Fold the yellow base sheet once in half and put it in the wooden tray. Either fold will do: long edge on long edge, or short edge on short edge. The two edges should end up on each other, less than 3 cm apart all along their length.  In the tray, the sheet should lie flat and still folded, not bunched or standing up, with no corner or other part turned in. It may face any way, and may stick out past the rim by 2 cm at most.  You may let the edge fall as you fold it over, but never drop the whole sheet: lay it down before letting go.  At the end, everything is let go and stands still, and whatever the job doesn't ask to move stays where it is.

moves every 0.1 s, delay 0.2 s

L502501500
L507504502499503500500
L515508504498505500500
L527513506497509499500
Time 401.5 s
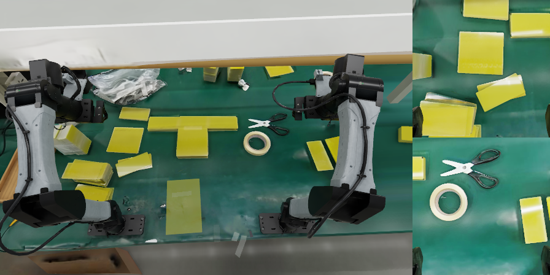C558 R583648366497589545600503500098 L407648362500589545600500500098

L537518507496512499500
L544523506495514499500
L551526503494516499500
L558529498493517499500
L563532492492519500500
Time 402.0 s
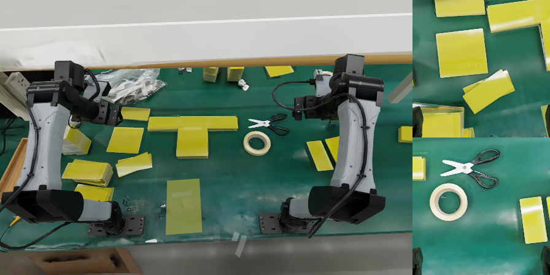C558 R583648366497589545600503500098 L422655365509592539598499480098

L567535485492520501500
L569537477492521502500
L569539467492522503500
L566540458492523504500
L561541450492523506500
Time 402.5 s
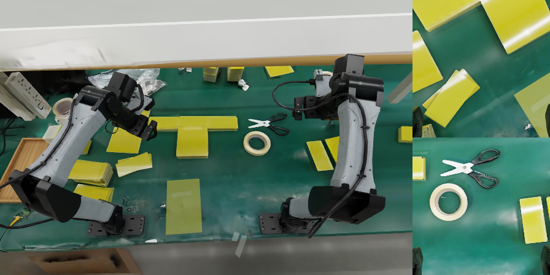C558 R583648366497589545600503500098 L452669358519595524585496448098

L556542444493523507500
L549541438494523507500
L539541433495522508500
L530539431496522508500
L521538431497521508500
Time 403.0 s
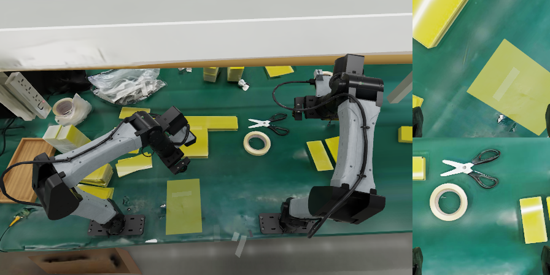C558 R583648366497589545600503500098 L477686334517598506558495419098

L513536433498520508500
L505534436499519508500
L498531441500518508500
L493528448501516507500
L491525455502514506500
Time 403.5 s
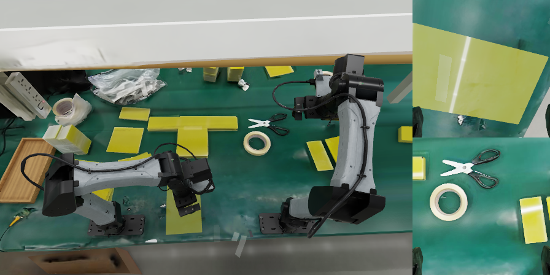C558 R583648366497589545600503500098 L484700305507600498527497404098

L490521463502512505500
L490518471502509505500
L491514479502506504500
L494510487502503502500
L496506494
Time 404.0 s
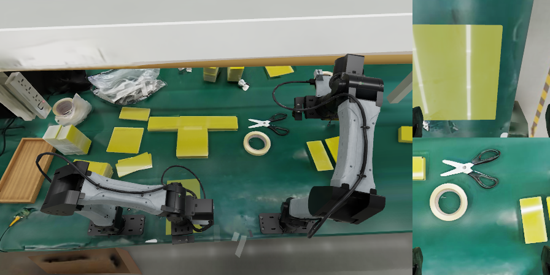C558 R583648366497589545600503500098 L481708289499600499508499400098

L498503498
L499502498
L500502498
L500502498
L500502498
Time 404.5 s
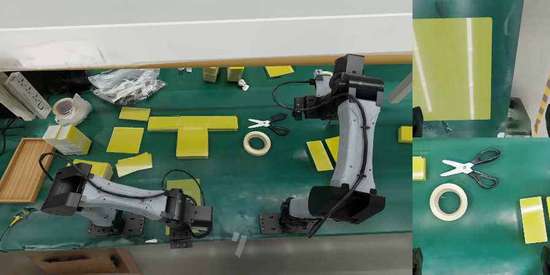C558 R583648366497589545600503500098 L480709288498600499507500400098

L500502498
L500502498
L499502499
hold
hold
hold
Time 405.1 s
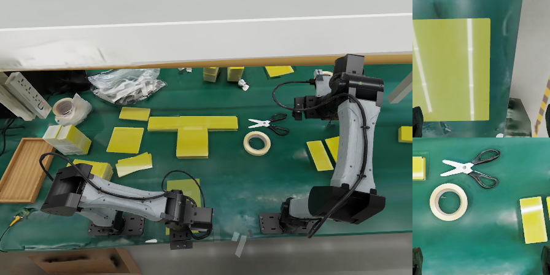C558 R583648366497589545600503500098 L480709288498600500508500400098

hold
L499504499500500500460
L499506499500500500460
L498507499500500501462
L499507499500500501479
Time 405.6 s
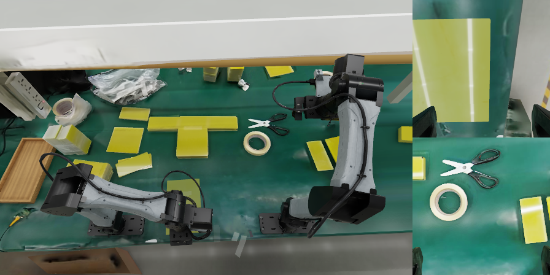C558 R583648366497589545600503500098 L480710288499600500508500400059

L499508498500500501491
L499507499
L498507499
L498507499
L498507498
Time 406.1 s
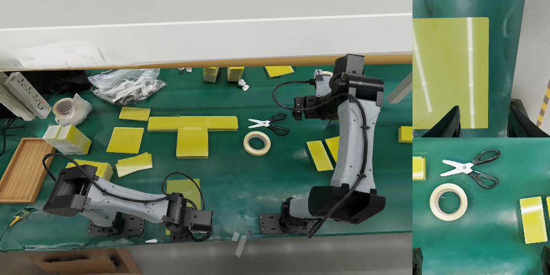C558 R583648366497589545600503500098 L480713287498600500508500400038

L498507498
L499508498
L499507499
L498507499
L498508499
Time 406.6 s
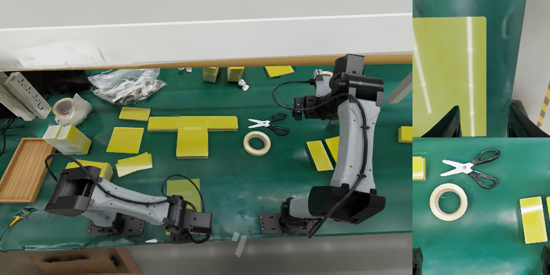C558 R583648366497589545600503500098 L479716286498600500507500400038

L498507498
L498507499
L499507499
L499507499
L498508499
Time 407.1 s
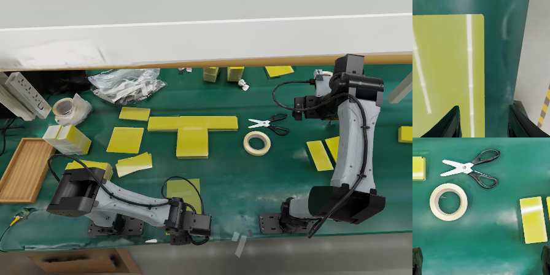C558 R583648366497589545600503500098 L479719286498600500508500400038

L499508499
L498507500
L499507500
L499508500
L499508500
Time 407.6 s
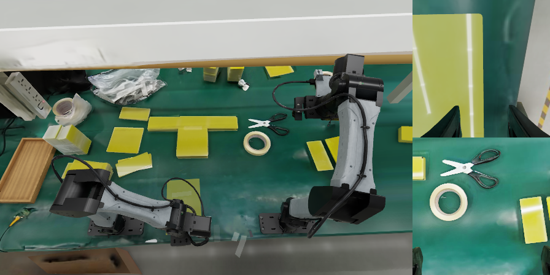C558 R583648366497589545600503500098 L479722286498600500508500400038

L500500500
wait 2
L500498500
L500497500
L500496500
L501495499
L502494499
L502494499
L502495499500500499461
L502495499500500499461
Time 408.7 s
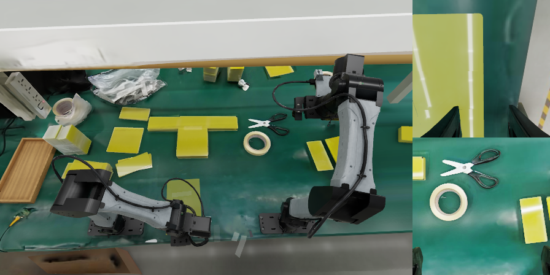C558 R583648366497589545600503500098 L479723286498600501508501400038

L502495495497500499487
L501496497497500500493
L501496497498500499493
L502496497498500499493
L501484498
L501473499
L506454503497500497493
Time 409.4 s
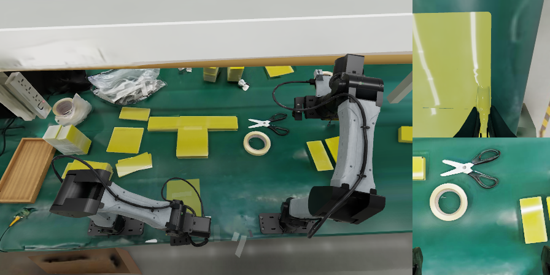C558 R583648366497589545600503500098 L478722287497600503507503400008

L515439507496500493493
L516436517496500492493
L514439525496501492493
L511451531497503493493
L509461534497504494492
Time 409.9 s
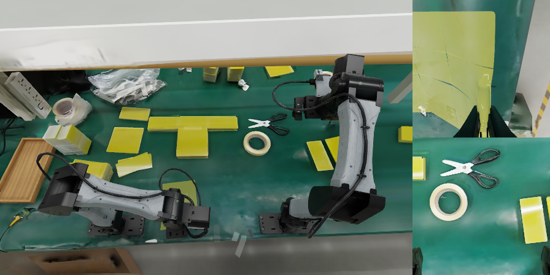C558 R583648366497589545600503500098 L476704292494600502511503401008

L507469531498505495493
L506477534498506495492
L506482537498506495493
L504486537498506496492
L504495536498506496493
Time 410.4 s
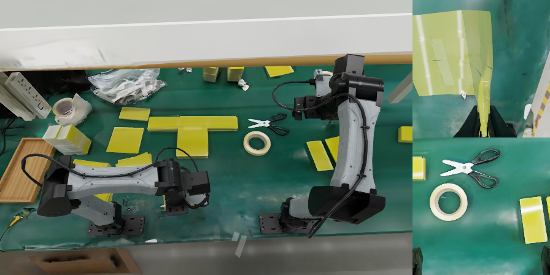C558 R583648366497589545600503500098 L476695308497600501513502401008

L504504537498506497492
L504508535498506498492
L503512529498506498493
L504513524498506497493
L502514519498505498492
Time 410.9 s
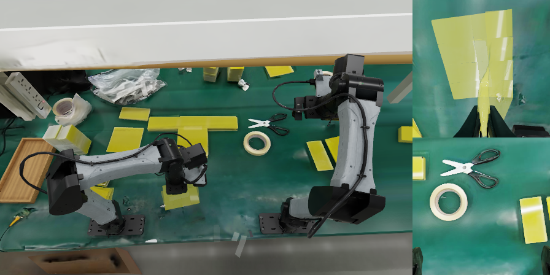C558 R583648366497589545600503500098 L475698323497600501512501401008

L498514514498504500493
L498512510497504500492
L499510508498504499492
L499509506498503499493
L499508505498502499492
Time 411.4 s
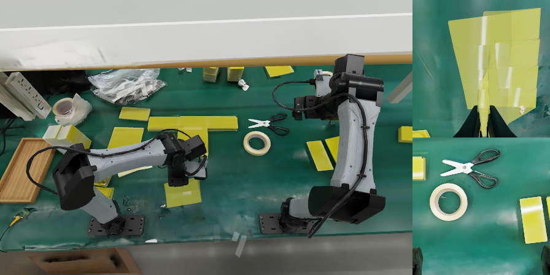C558 R583648366497589545600503500098 L475703330498600501510501400008

L499507505497502500492
L499507505497502500492
L499507506498502499492
L500504504498502498492
L499502502498502499531
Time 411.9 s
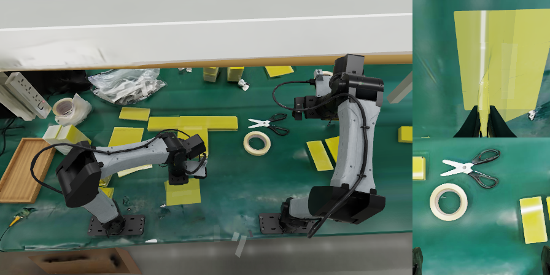C558 R583648366497589545600503500098 L475706332498600501509501400008

L500501500498502499531
L500501500498501499519
hold
hold
hold
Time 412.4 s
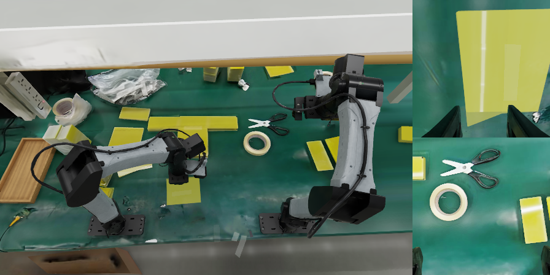C558 R583648366497589545600503500098 L475707332498600501508501400037

hold
hold
hold
hold
hold
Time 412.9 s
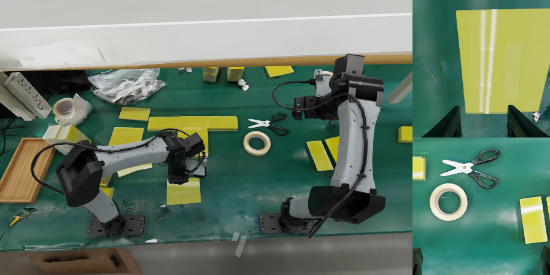C558 R583648366497589545600503500098 L475707332499600500508500400037

hold
hold
L500503501
L501506503
L500506503
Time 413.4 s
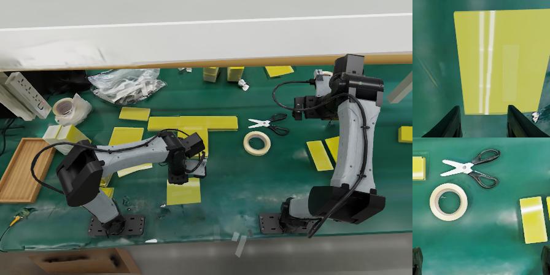C558 R583648366497589545600503500098 L475707332500600499508500400037

L500507503
L501506503
L501506502
L500506502
L500507503
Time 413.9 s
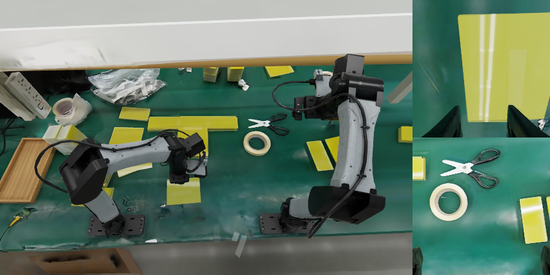C558 R583648366497589545600503500098 L476710334499600499508499400037

L500506503
L501507503
L501507503
L501506503
L500506503
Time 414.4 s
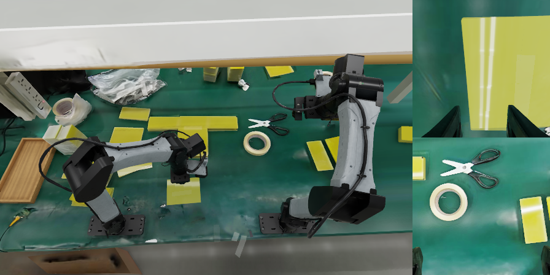C558 R583648366497589545600503500098 L476713335500600500508500400037

L501507503
L501506503
L500507502
L500507503
L500507503
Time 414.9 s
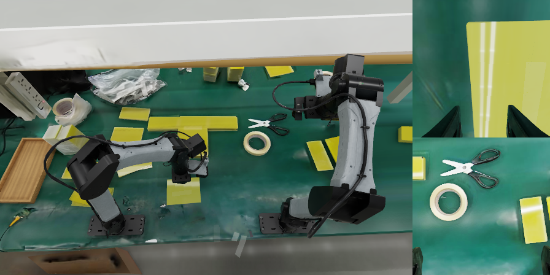C558 R583648366497589545600503500098 L477716336500600499508499400037

L500507502499499501500
L500507502
L501506502
L501506502
L500507501
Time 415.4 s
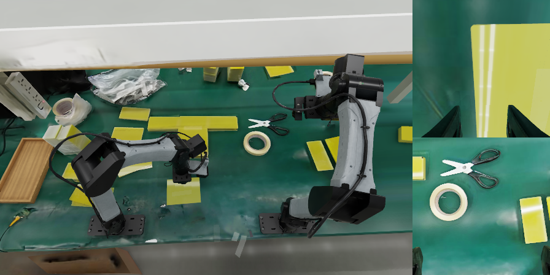C558 R583648366497589545600503500098 L477719337499600499508499400037

L500507500
L499508500
L500508500
L499507499
L499508499
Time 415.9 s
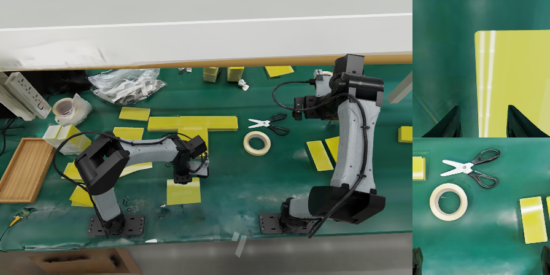C558 R583648366497589545600503500098 L477722338499600499509499400037

L500500500
L500500500500500500500
L500499500
L500498500
L500497500
L500496500
L500495500
L500494501
L501493501
L501492502
L501491502
L501492502
L502492502
L502492502
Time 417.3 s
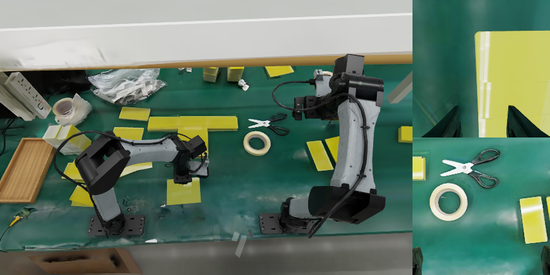C558 R583648366497589545600503500098 L477722338500600498509498400037

L502492502501500499462
L502492502501500499462
L502492505503500500487
L502492505503500500492
L502492506503500500492
L503492506504500499492
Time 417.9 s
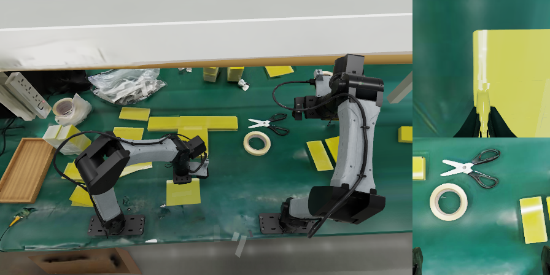C558 R583648366497589545600503500098 L477722337500600496509496400008

L503483504504500500492
L502473502504500500492
L503457501505500500492
L508443503507500497492
L507435505508495495492
L501434507508490495492
L493434509507485496492
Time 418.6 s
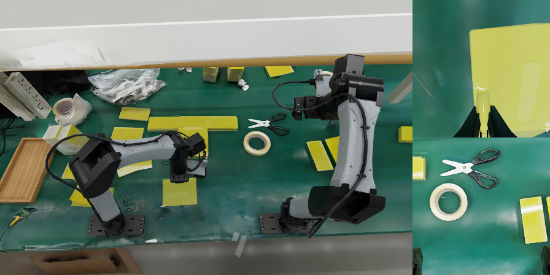C558 R583648366497589545600503500098 L474710334495600494509495401008

L488434511507482496492
L487440513507481496492
L488446512507483496492
L494463510507488496492
L499476508507492497492
